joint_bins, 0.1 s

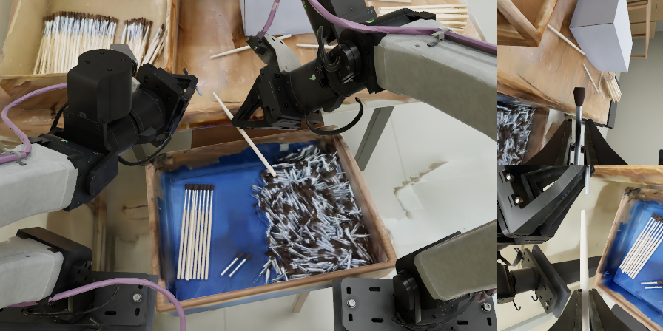R joints 25 82 48 -32 -46 12, 217 7 338, -5 76 -64, 37 -58 -72, 4. L joints -21 64 13 24 10 -75, 288 88 316, 76 -48 -44, 28 -38 88, 8. Camera -130 -11 906, 44 1 -90, 3 -100 0

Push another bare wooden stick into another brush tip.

128 128 128 128 128 128 0 128 128 129 127 128 128 0
